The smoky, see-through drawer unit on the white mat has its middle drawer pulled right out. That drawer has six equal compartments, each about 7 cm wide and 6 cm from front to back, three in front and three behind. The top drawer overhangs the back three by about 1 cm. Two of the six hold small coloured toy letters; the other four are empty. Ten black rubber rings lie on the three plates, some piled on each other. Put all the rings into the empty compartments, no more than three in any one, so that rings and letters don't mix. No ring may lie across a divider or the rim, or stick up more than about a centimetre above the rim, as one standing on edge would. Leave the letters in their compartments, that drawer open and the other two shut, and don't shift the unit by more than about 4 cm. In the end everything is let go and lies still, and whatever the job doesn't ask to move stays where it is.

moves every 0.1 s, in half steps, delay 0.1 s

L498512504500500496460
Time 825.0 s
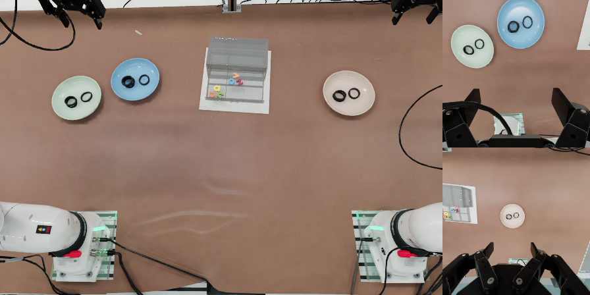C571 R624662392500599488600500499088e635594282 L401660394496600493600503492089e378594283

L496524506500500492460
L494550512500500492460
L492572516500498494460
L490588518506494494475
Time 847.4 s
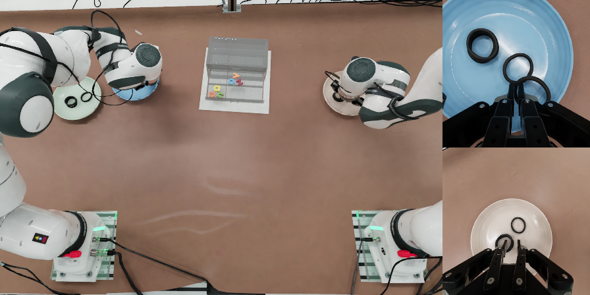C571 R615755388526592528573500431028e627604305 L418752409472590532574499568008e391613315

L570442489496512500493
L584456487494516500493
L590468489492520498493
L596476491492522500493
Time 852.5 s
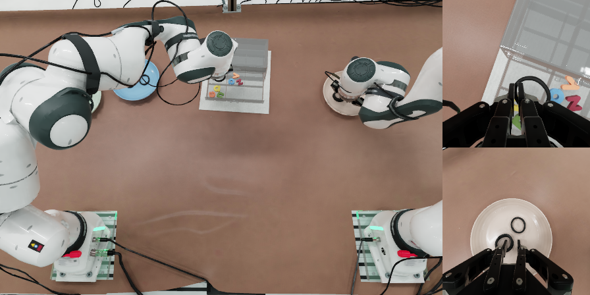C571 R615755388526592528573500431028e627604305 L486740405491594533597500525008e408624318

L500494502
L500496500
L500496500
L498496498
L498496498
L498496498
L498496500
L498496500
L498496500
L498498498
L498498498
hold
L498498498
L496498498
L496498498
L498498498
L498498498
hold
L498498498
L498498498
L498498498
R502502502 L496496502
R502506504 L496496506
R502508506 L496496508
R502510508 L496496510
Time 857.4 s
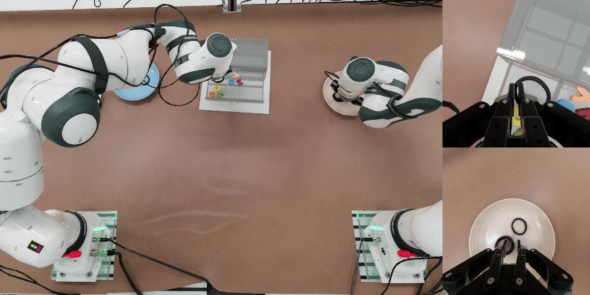C571 R615756389526592528573500432028e627605307 L485747408491594532597501526008e410628320

L506502508
L504498506
L502496504
L502496504
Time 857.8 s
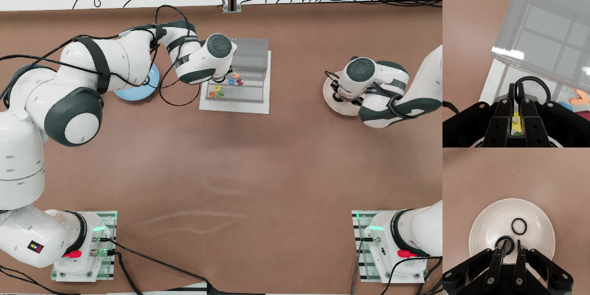C571 R615756389526592528573500431028e627605307 L486748409491594532597500525007e410630321

L500496502
L500496502
hold
hold
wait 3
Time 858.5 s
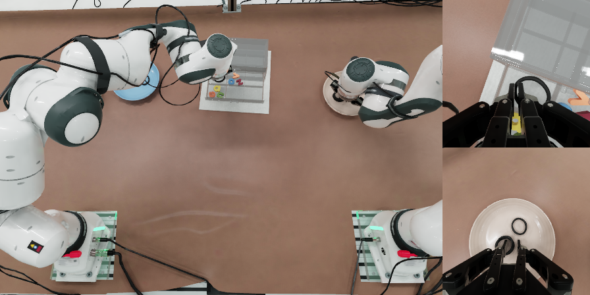C571 R615756389526592528573500431028e627605307 L486748409491594533597500525007e410630321

hold
hold
hold
R502500500500502498472 L500500498500500500514
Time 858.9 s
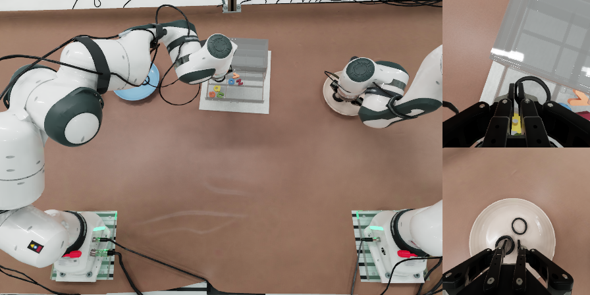C571 R615756389526592528573500431028e627605307 L486748409491594533597500524007e410630321

R502500500500502498472 L500500498500500500510
R502500500500500498472 L500500498500500500510
R502500500500500498489
R502500500500500498492 L498488494
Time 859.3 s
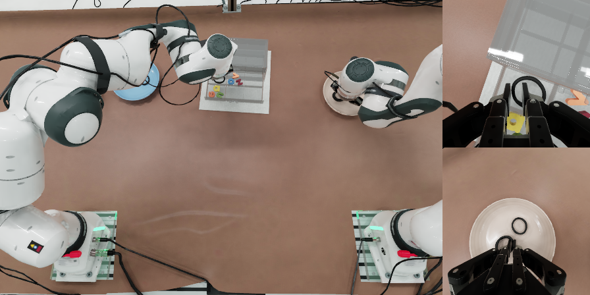C571 R615757389526592528573500431008e627605307 L486748409492594534597500524017e410630321

R502500500500500498492 L500476488
R502486500500500498492 L498452480
R504474500 L494428472
R488454500 L460430472500494502500
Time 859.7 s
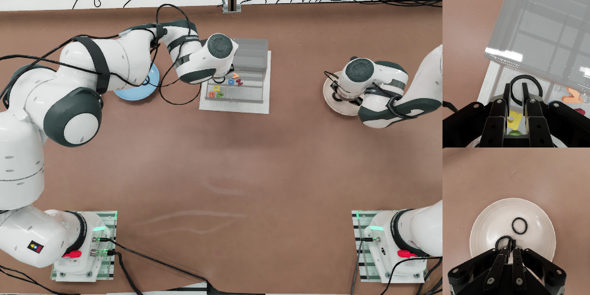C571 R615756389526592529573500431008e627605306 L488744409493594535597499524017e410628320

R472436498 L424442471500490502500
R446430493 L392466471498486504511
R430430489498496500492 L376484475498484504511
R418440485498494498492 L374494479500482502510
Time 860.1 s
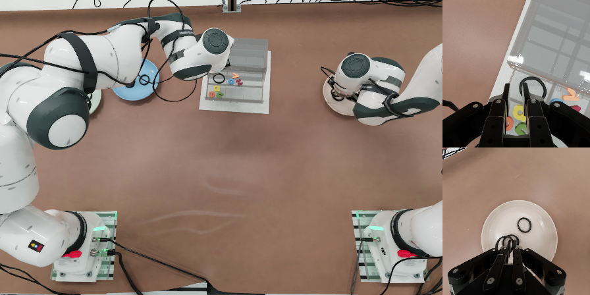C571 R608750391527592530572501431008e626604303 L479738409489593535596500529028e406622317

R416452485496492498492 L378500481502482500500
R414462485496492498492 L382500481504482502500
R414468487496490498492 L384500483504480502500
R414470489496490498492 L386498483506480502500
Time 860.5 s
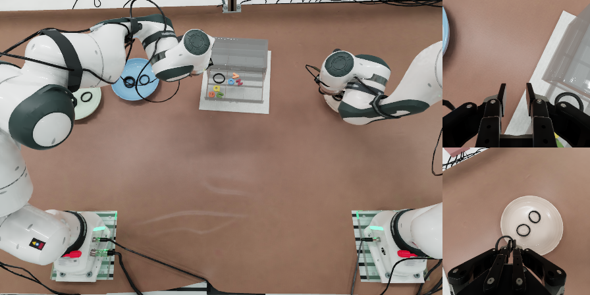C571 R595745390526591532575502434008e623602300 L465739409486592535593500536028e402617315

R414474491496490498492 L386498485506480502500
R412478493496490498492 L386500487506480502500
R410484493494490498492 L386500487506478502500
R408490493494492500492 L386502487506478502500
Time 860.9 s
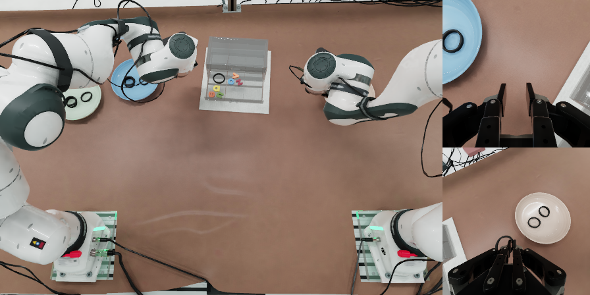C571 R580740389525590535579502438008e619602299 L448741410480591537588501547028e398614313

R406496495494492500492 L388502487506478502500
R404498497494492500492 L390502487506480502500
R404500497494492498492 L390502487506480502500
R402500497494492498492 L392504489506480502500
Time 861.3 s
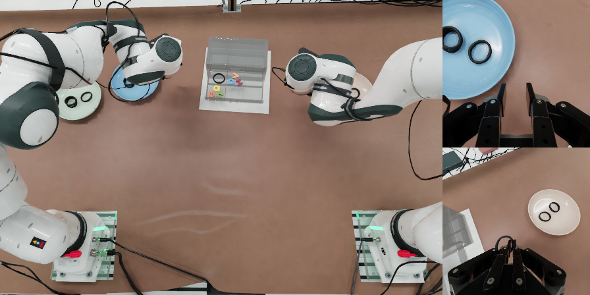C571 R567738389524590537582502442008e615604300 L435744410475589537583501556028e396612312

R402502495494492498492 L392504489504480502500
R402504495494494500492 L392504489504480502500
R402506495494494500492 L392506489504482502500
R404508497494496500492 L394506489504484502500
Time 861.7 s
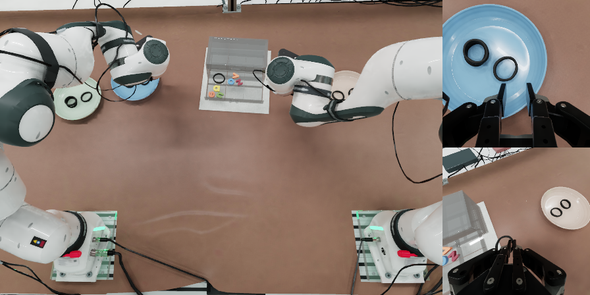C571 R552738389523589539585501447008e610607302 L420746411469588536577501564028e393611312

R408508497494498500492 L398506487504486500500
R434508497492500500492 L426500485502490500500
R444510495492500500492 L434500485502492500500
R452510495492500500492 L442498485502492500500
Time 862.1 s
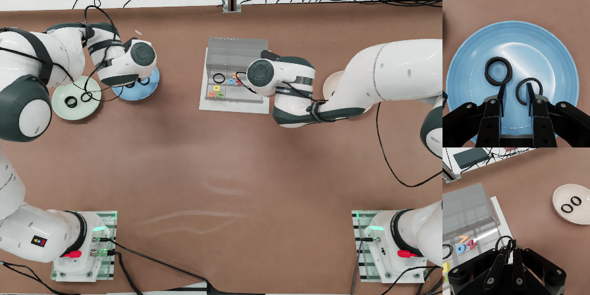C571 R540738389522589540586501450008e604611305 L407749412465587536573501569028e391611313

R464508496492502500492 L454496486502494498500
R464510494492502500492 L454498488
R468510492492502500492 L458500488
R470510492492502500492 L460498488
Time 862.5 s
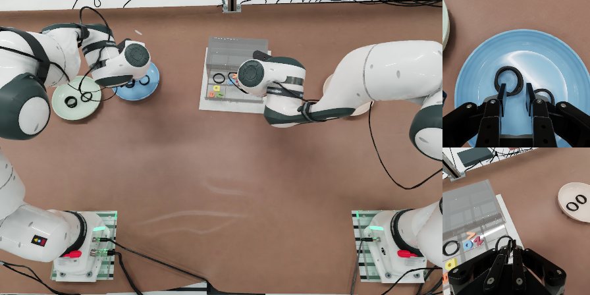C571 R534739390522589540587501450008e601614306 L401750412464586535571501570028e390611313

R474510492492502500492 L464500486
R478510492492504500492 L468500486
R480510492492504500492 L470500486
R486508490492504500492 L476498488
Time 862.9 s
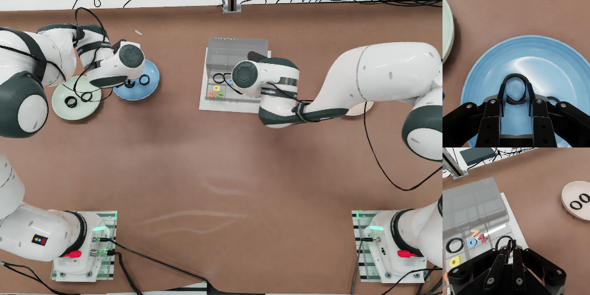C571 R530740390522589540587501451008e599616307 L397751412464586536571501571028e389611314

R488510490492504502492 L478500488
R490512490492504502492 L478504488
R492510490492504502492 L480504488
R494508490492504502492 L484502488
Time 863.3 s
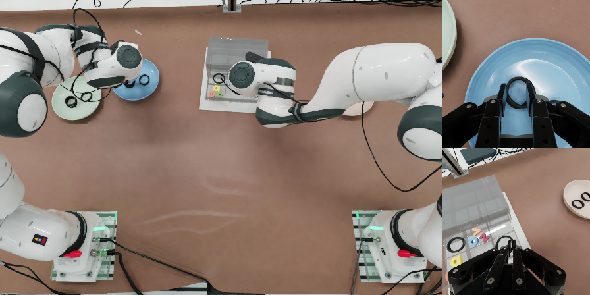C571 R529741390522589540587501451008e598617308 L395751412464586536571501571028e388611314

R494506488492502500492 L486502490
R496504488492502500492 L490500490
R496502488492502500492 L490500490
R498502488492504500492 L490500490
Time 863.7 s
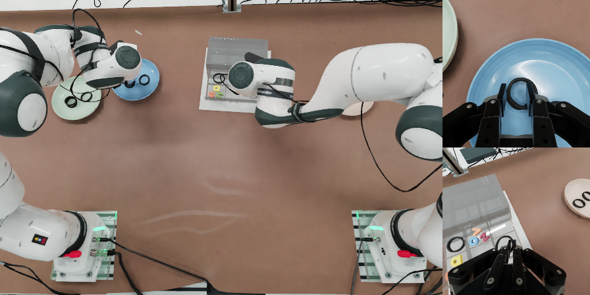C571 R528741390522589540587501451008e598618308 L395752412464586536571501571028e388611314

R500502490492504500492 L490500490
R500502490492504500492 L490500490
R498504488492502502492 L490500492
R498504488492502502492 L492498494
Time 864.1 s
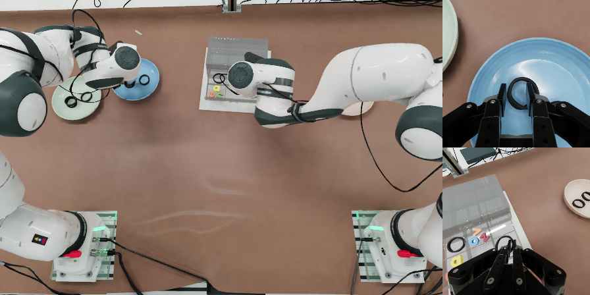C571 R528741390522589540587501450008e598618308 L394752411464586535571500571028e388611314

R498504488492502502492 L494496496
R498504488492502502492 L498494496
R498504488492502502492 L500492498
R498502490494502500492 L500492498
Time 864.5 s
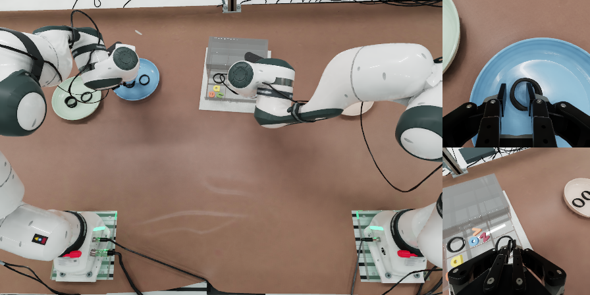C571 R528741390522590539586501449008e598618308 L393753411465587535570500571028e388611314

R500502494 L500492498
L500492498
L500492498
L500492498
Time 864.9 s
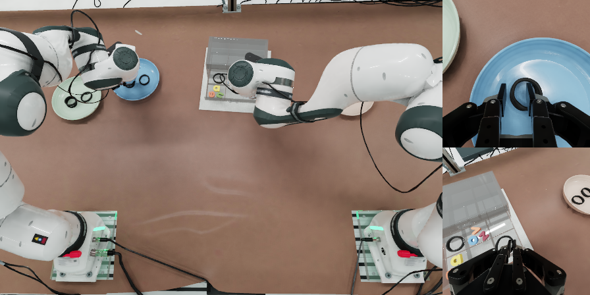C571 R528742389522590538586501448008e598618308 L393753411465587535571500571028e388611314

L500492498
L500494498
L500496496
L498498496
hold
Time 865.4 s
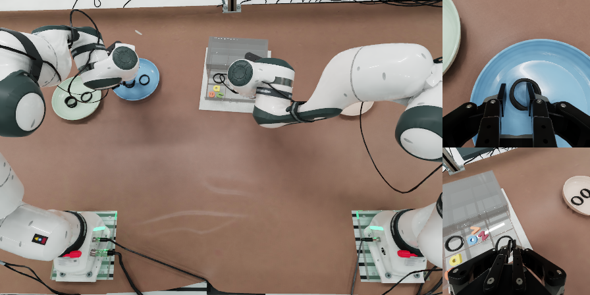C571 R528742389522590537586500449008e598618308 L393752411465587535570500571028e387611313

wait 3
R498498502 L498508498
R494498502 L498514496
R492498504 L498520496
R492498504 L500526498
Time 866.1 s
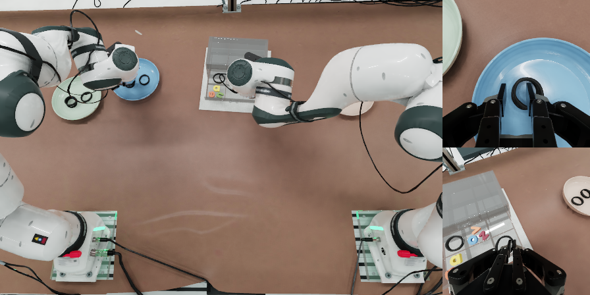C571 R528742389522590537586500449008e597618308 L393752410464587535571500571028e387611313

R494508504 L502528502
R498518504 L502530504
R500526504 L504526508
R500530506 L504526508
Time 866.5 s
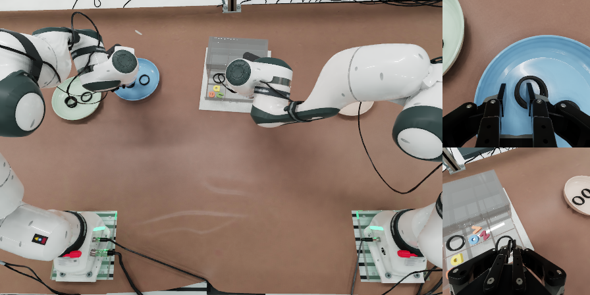C571 R527743389523590536586499449008e597620309 L392754409465587535570500571028e387611314

R500526508 L504522510
R498522510 L506520510
R498520512 L506520510
R498518514 L506520510
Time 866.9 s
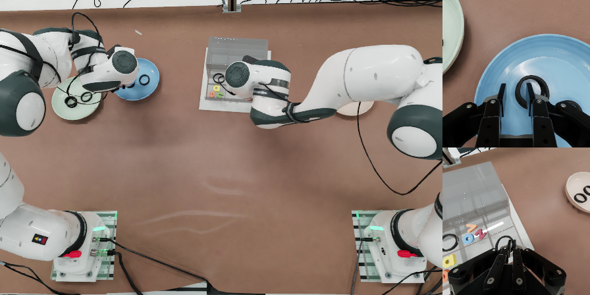C571 R527747389523591535586497449008e596621310 L392754409465587535570500571028e387611314

R498516514504498504492 L506520510
R498514514506498504492 L506520510
R498508514506498504492 L506520510
R498504512506498502492 L504518510
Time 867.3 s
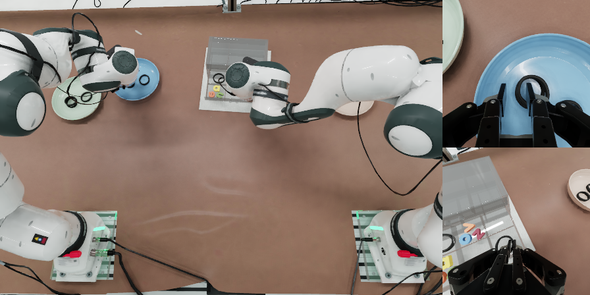C571 R527749389523591534586498449008e595622311 L393755409465587535570500571028e387611314

R498502512506498502492 L504514512
R498500512506498502492 L504508514
R498500512506498502492 L504502514
R498500512506498502492 L504498512
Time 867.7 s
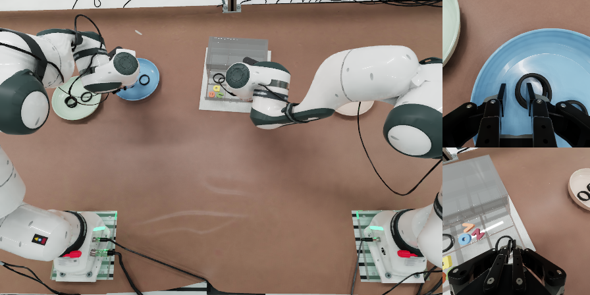C571 R527749389523591534586498449008e595623311 L393757409465587535570500571028e388612315

R498500512506498502492 L502498510
R498500512506498502492 L502498510
R500500510 L502498510
R502500504 L502498508
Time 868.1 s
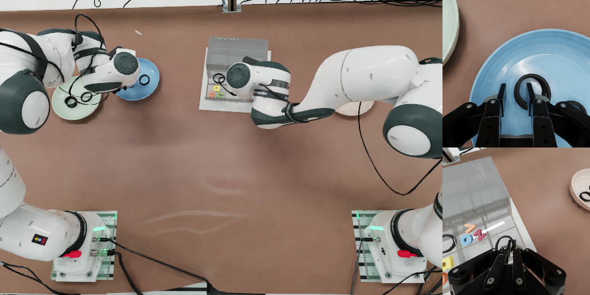C571 R527749390522591536586499450008e595623311 L393757409465587535570500571028e388613315

L502498508
L502498508
L502498508
L502498508
L502498508
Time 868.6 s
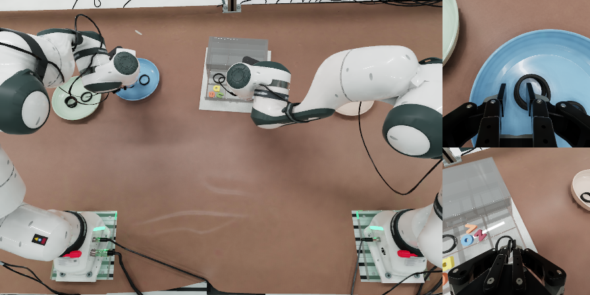C571 R527749390522591536587499450008e595623311 L393756409465587535570500571028e388613315

L502500506
R502502498 L502500504
R502502496
hold
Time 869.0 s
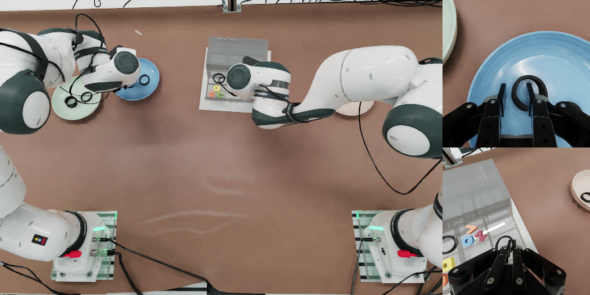C571 R527749391522590537587500450008e595623311 L393756410465587535571500571028e388613315

hold
hold
R502500498500502500514 L498502500500498502472
R502500498500500500509 L498502500500498502472
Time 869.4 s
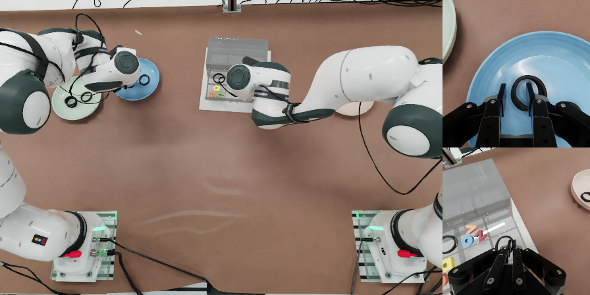C571 R527749391522590537586500450008e595623311 L393756410465587535571500571027e388613316

R502500498500500500509 L498502500500498502474
L498500500500498502491
R500490492 L498500500500500502494
R498478488 L498500500500500502494
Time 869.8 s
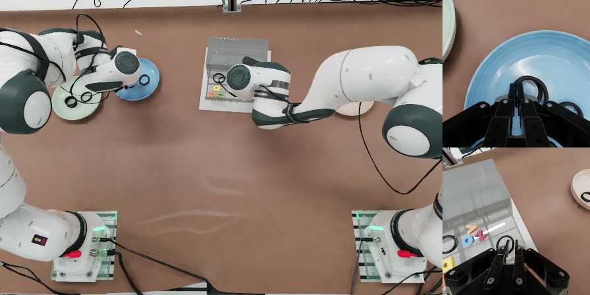C571 R527749391521590537586500450017e595623311 L393757410465587535570500571006e389613316

R496454478 L498486500500500502494
R498430470 L498472500
R530428470498504498500 L518460490
R566436469496506498500 L536450478
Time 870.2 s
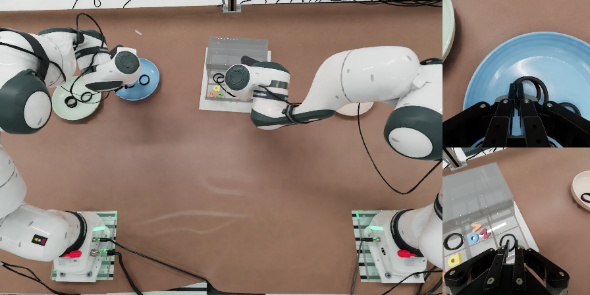C571 R525746390520590539587502451017e596621310 L394756411465586536570499571006e389613315

R598456471494508498511 L560446465498502502494
R616472473492510500511 L578446455496504500494
R620484479492512502511 L587450449494508500494
R616490481492512504500 L587456447494508500494
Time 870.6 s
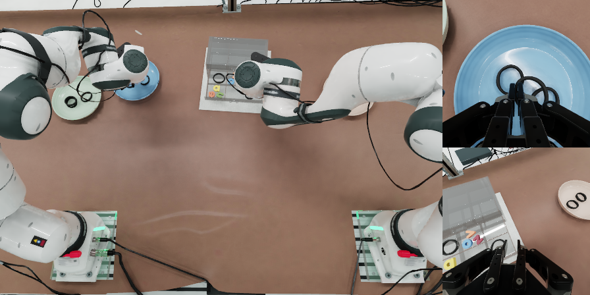C571 R536740389523589539586500449028e601614306 L403751410465586538572498570006e391611313

R612494481492512504500 L583462445492510500494
R608494481492510504500 L579464447492512500494
R606494481494510504500 L579464451490514500494
R604494483494510504500 L578464455490514500494
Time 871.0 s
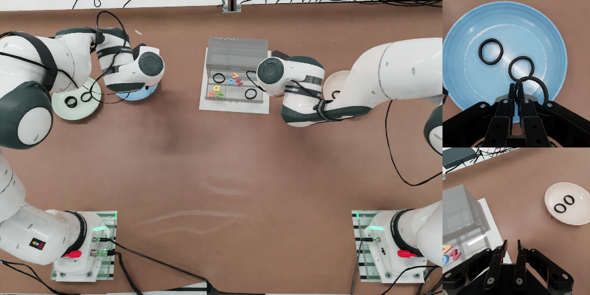C571 R553741389525590536583500444028e608609304 L420748405469587539576498566006e394610309

R604494485494510504500 L580464459492516500494
R604494487494510504500 L582462465492518502494
R604494489496510502500 L584464467492518502494
R602496491496508502500 L584466469492518502494
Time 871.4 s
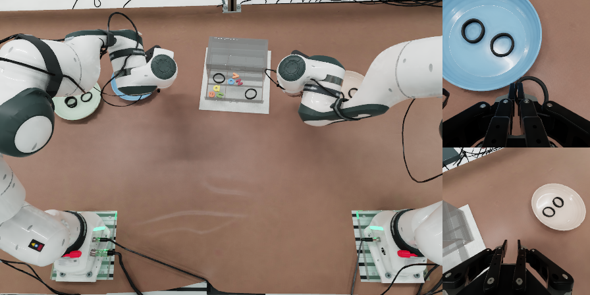C571 R566743389525591534580500439028e612606302 L432746402472587540580498560006e396609307

R602498491496506502500 L586466473492518500494
R602498493496506502500 L586470475492518500494
R604498497 L586472479490520502494
R604500499498502502500 L588476479490520502494
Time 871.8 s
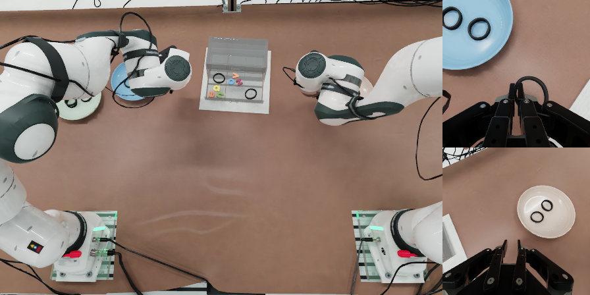C571 R581745389526591531576500435028e617604302 L446742399477588541585497553006e399609306

R602500499498502500500 L590480483490520502494
R602502499498502500500 L594486485490520502494
R596504499498502500500 L594492487490520502494
R594506499 L596494489488520502494
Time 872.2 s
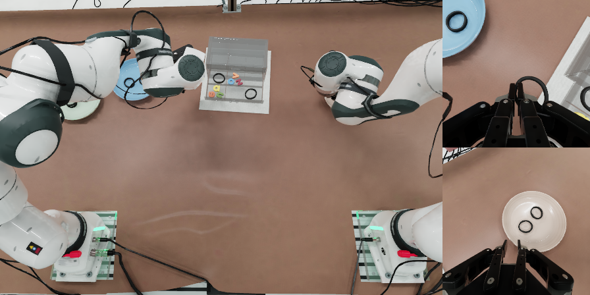C571 R596748390527592529573500431028e621604302 L460738397481589542589498545006e402610305

R582506499 L598496491488520502494
R574506499498498500500 L598494493488520502494
R558506499 L600494495490520502494
R548506499 L600496497490518502494
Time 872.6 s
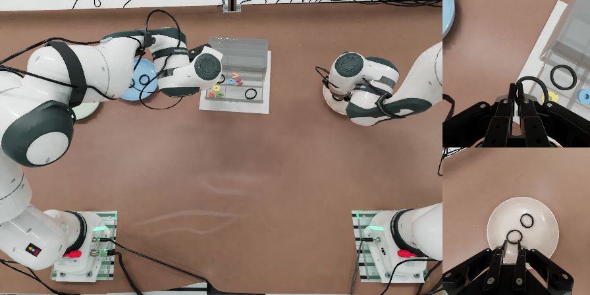C571 R609751390527592528571500430028e624604303 L476737397486589542593498536006e407614307

R538508500 L600496497490518502494
R530510500 L602498499488518502494
R522512502 L602498501488518502494
R516514502 L602500505488516502494
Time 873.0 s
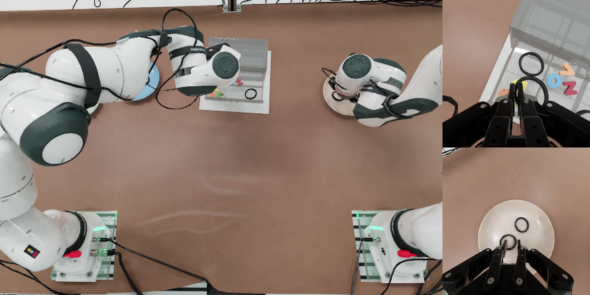C571 R613752389527592528572500430028e625604303 L489736397488590542596499529006e411618309

R512510504 L602502507488516500494
R508508504 L604504509488516500494
R508502506 L600506511490514500494
R506500506 L590508513490512502494
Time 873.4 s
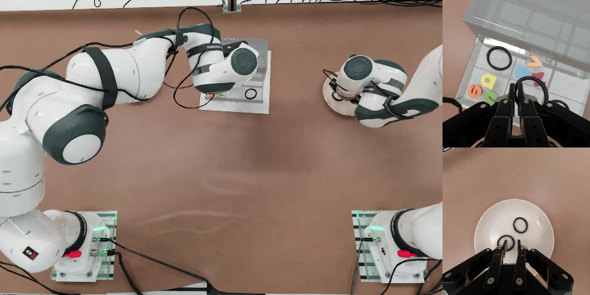C571 R614754389527592528572499431028e625604304 L503736398491590542597499523006e417626312

R506498506 L568508509490510502494
R506498506 L558508509490508500494
R506498506 L548506509488506500494
R506498506 L538504506488506500494
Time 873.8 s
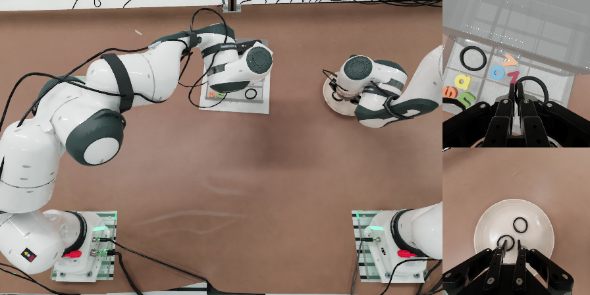C571 R614754389527592528572499431028e625604304 L513737401492590542598499520006e423634314

R506498506 L536504504490506500494
R506498506 L532504502490504500494
R504500506 L530504500490504500494
R502500504 L522502498490504500494
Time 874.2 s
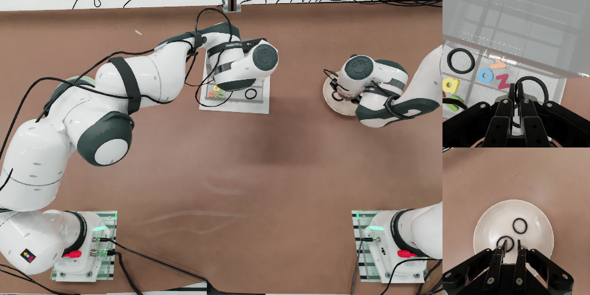C571 R615754389527592528572500431028e626604304 L517738403492591542598499519006e426639315

R498500504 L520504498490504500494
R496500502 L518504498490504500494
R496500502 L516504498490504502494
R496500502 L514504498490506502494
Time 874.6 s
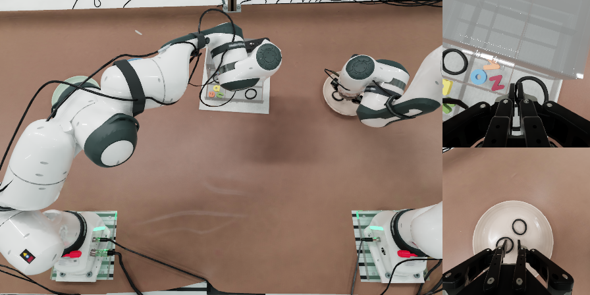C571 R615754389527592528572500431028e626604305 L519739404492591542598499520006e427643315

R496500502 L514504496490506500494
R496500502 L510502494490504500494
R496500502 L508500492490504500494
R496500502 L506498492490504500494
